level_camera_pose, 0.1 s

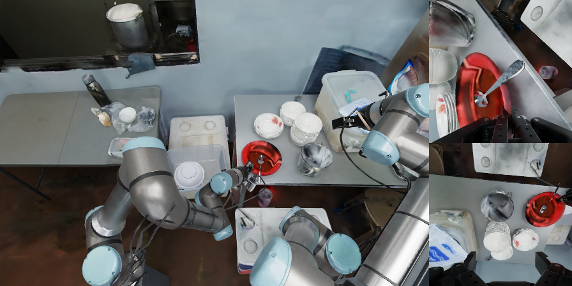R 448 646 512, -4 88 48, -100 0 -7, 87. L 160 1028 543, 50 68 54, -46 73 -50, 6. Camera 1069, -1 82 57, 100 2 0
R612661378496588548400500493087 L540757386550568554454573450006

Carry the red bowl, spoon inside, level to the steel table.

L540757386550568554455574450000
